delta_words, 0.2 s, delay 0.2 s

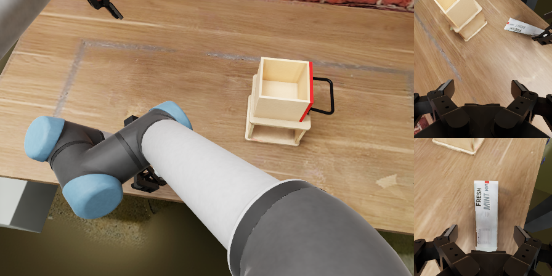R -112 683 245, 56 82 14, 24 0 -97, 85. L -148 437 509, 43 90 -12, -70 24 -68, 85. Camera 745, 0 91 42, 100 1 0

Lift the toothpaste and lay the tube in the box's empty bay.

R down 11 near 1 tipaway 0 close 6 L right 0 tipaway 0 open 1
